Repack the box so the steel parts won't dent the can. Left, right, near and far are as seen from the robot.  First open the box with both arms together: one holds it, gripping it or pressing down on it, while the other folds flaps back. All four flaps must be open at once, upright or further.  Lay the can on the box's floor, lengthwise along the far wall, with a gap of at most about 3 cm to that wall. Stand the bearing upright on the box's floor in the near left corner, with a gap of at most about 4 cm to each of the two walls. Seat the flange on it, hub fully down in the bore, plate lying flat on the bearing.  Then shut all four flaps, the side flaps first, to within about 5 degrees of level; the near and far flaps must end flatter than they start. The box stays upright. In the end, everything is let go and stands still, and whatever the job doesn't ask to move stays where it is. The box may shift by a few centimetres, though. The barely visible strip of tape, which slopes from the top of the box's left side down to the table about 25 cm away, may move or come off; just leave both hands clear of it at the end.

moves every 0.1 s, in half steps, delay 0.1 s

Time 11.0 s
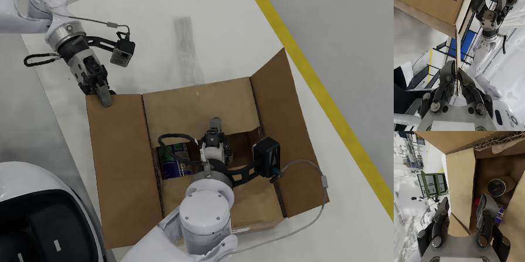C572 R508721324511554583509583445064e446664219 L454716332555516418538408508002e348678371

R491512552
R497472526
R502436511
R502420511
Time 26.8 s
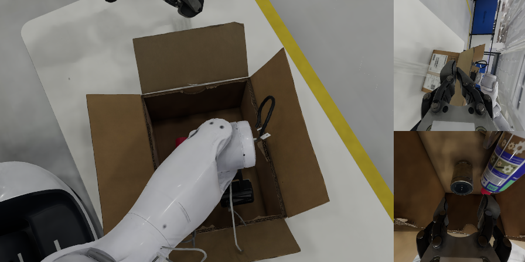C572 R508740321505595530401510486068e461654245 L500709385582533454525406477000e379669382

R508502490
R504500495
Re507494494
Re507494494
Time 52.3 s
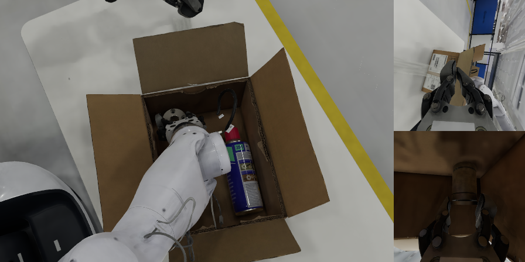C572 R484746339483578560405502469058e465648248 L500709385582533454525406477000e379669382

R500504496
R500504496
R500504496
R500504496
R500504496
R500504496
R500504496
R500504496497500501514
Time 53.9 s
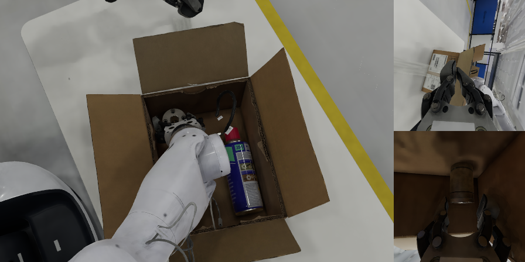C572 R484742336483579558405502469066e468646241 L500709385582533454525406477000e379669382

R535426458499500470491
R531426452498498465484
R535426453498500461488
R530426449501498462483e504470414
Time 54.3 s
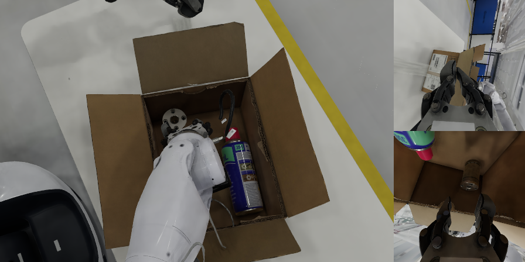C572 R492728327505582556408526470049e473639223 L500709385582533454525406477000e379669382

R529426445502498465488e498470414
R532428437508500467483
R531424435514496467488
R531426428516496468482
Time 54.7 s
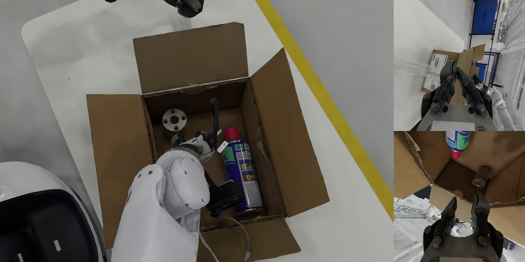C572 R499712315525575562419551471028e472631205 L500709385582533454525406477000e379669382

R530426426518496468487
R529430421518496468485
R529434417517496470491
R518452422515496478493
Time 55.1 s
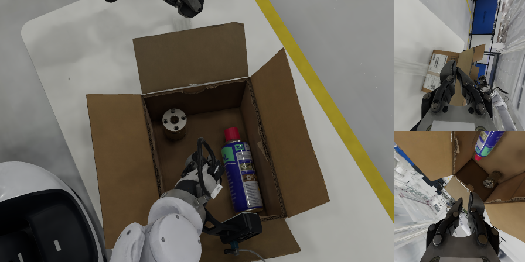C572 R505697300538557573435572477008e466621188 L500709385582533454525406477000e379669382

R513468426510498485500
R510478433507500488500
R509484431506500489496
R504490427507498492500
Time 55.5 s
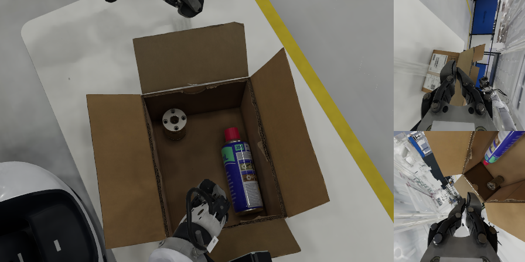C572 R508690287543547577443580482000e459613178 L500709385582533454525406477000e379669382

R503494422505500491500
R504500448
R502502449501500496500
R501494441507498494500
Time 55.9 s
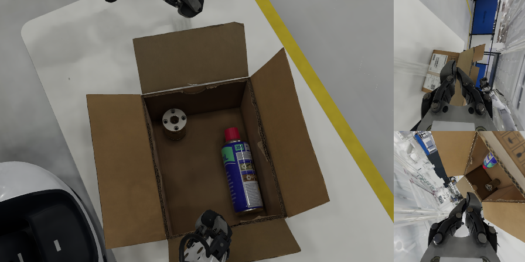C572 R508689276544542580447584485000e454607173 L500709385582533454525406477000e379669382

R504500420504500495500
R503502446
R503502446501502496500
R502496437505500493500
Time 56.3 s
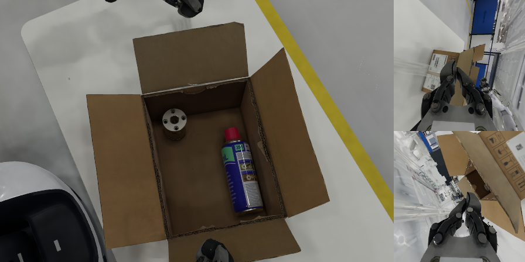C572 R509688264545537581451586488000e450602171 L500709385582533454525406477000e379669382

R504502420505500493500
R502502448
R503530458
R505544463503500497500
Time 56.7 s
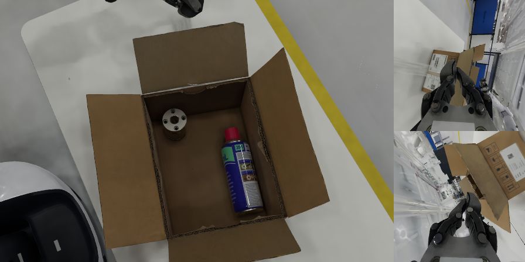C572 R509689252546533582454588490000e449601170 L500709385582533454525406477000e379669382

R504544467
R502542484
R504538495
R502538501
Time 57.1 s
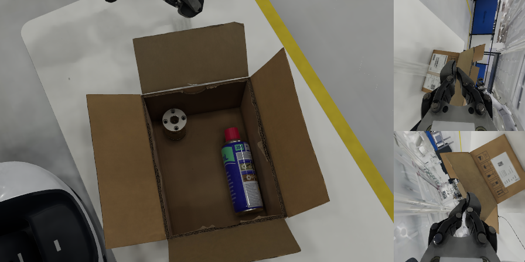C572 R510698248546532582454589491000e451606171 L500709385582533454525406477000e379669382

R500530500
R500524500e497524501
R501520498e496522500
R499518497
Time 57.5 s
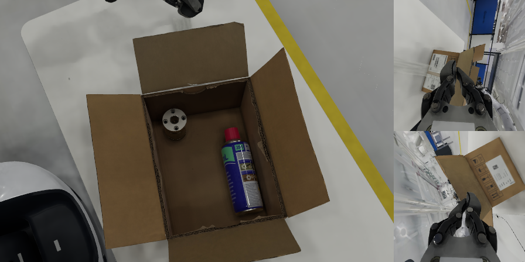C572 R511703248546532582454589491000e452611172 L500709385582533454525406477000e379669382

R500516500
R502514501
R502514501
R500510500
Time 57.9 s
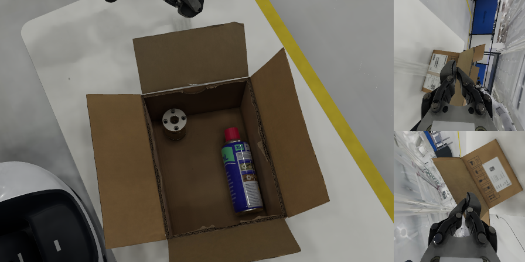C572 R511706248546533582454588491000e452613173 L500709385582533454525406477000e379669382

hold
hold
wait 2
R495496530 L506496472
R493494559 L510492444
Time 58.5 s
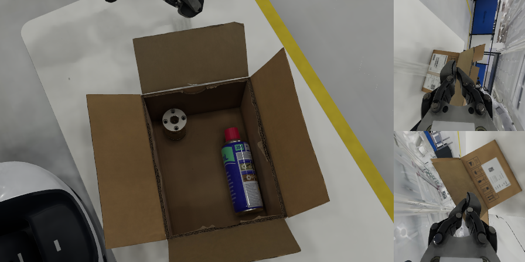C572 R511707249547533582454588490000e453614173 L501708384583533455525406477000e378669381

R490488578 L511492425
R491482576496496499500 L510492422
R491480576490492498500 L511490423502502501500
R492474574491492497500 L511490425
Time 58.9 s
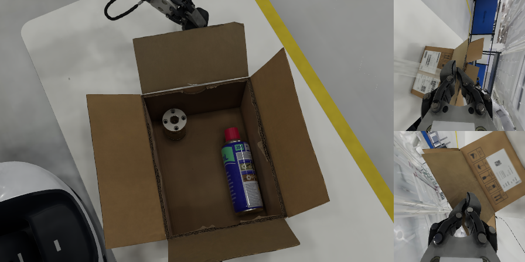C572 R508705263544537581454588485000e454615175 L503706370582534455526406476000e377672378

R492482574489492496500 L510484427502502505500
R489492577484490496500 L510482427504502512500
R490492578484490496500 L513474430505504510500
R492504574486490497500 L514484428505504510500
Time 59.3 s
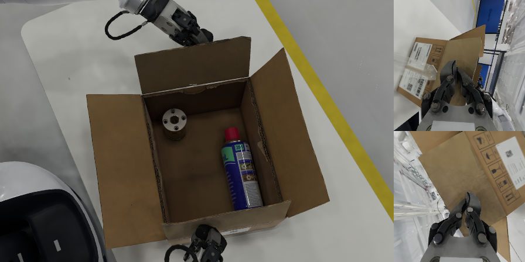C572 R506705277540546579457586471000e457618178 L505703356579541455532409474000e378674374

R491518571486490497500 L516496429505504510500
R490522567484490496500 L515502426505504510500
R492532555486492497500e513544533 L514514433506502513500
R496540545488494498500e509548533 L514526435506504513500
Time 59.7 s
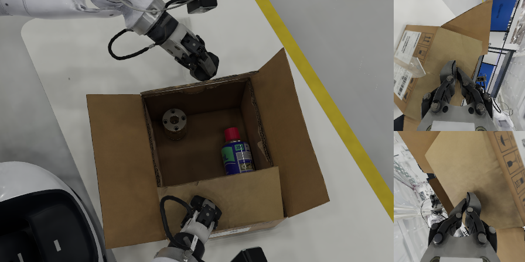C572 R504710288536554576461583460000e461623183 L507704344575549455539413470000e382674371

R495546537489496500500 L512532440504504512500
R496548528492496499500 L510542450505502510500
R499554521494496498500 L510554457505502510500
R500542513 L505542470504502508500
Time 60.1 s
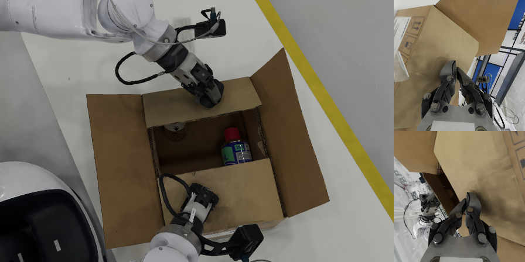C572 R503721295534559573464580452000e463631189 L509714332569558456547418466000e388674365

R521508489501500498500 L504534482502502505500
R546480468502500494500 L506538489
R564470455503502491500 L502546488501500503500
R543478476503502493500 L501528492
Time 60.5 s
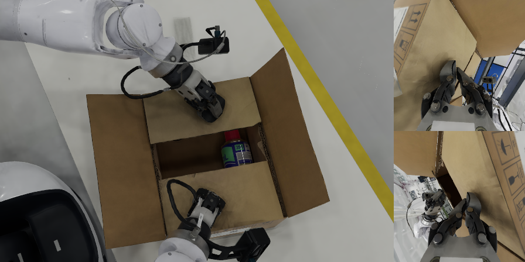C572 R509720291535557574466582454000e463631190 L510722329567560456549420465000e389674363

R539482474502502494500 L476498508497500497500
R547476471505502493500 L452476525495500492500
R563472457505504491500 L437476536493500491500
R542482473505502493500 L457486523494500493500
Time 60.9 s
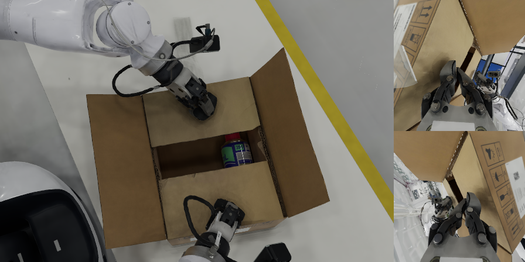C572 R518716285538553576469584457000e463629188 L503718333570555454545417468000e383676365

R545488472503502493500 L457488523494500493500
R552486468505500493500 L447480527491502490500
R564484460503502491500 L439482539491500490500
R546490472503502493500e494506498 L458490527496500494500
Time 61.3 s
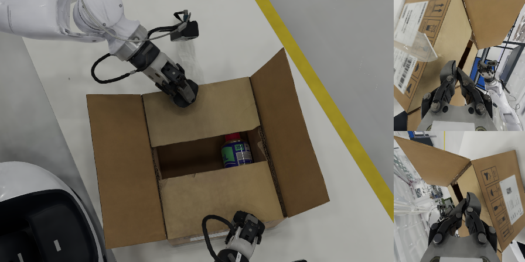C572 R527714279541549577473587459000e463628187 L493714338573547451538412472000e371678369

R544492478502502494500e497512503 L460498528495500492500
R552494475504502495500 L450498537488502485500e441504504
R565492469505502493500 L439508550488500487500
R544494480504502495500 L460508532492498493500
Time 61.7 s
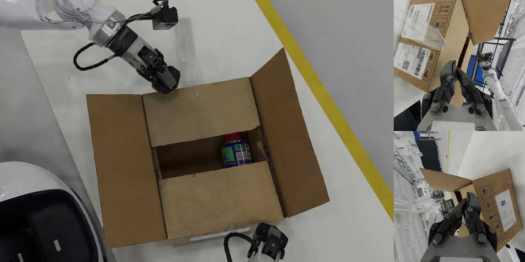C572 R537713274543545578476589461000e463630189 L484713345577537447529407478000e360678372

R548494497 L459508530492500493500
R561496508 L449504534490502488500
R578490510 L437516549490500488500
R548492507 L459514530494500493500
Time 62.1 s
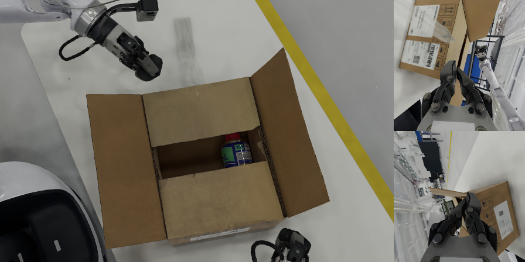C572 R548713273543545578476589462000e466633195 L475713352579525444520403484000e351677373

R549494512 L455518511497498501500
R562498517 L441512497497500497500
R576492520 L428522499
R551492536 L427524494
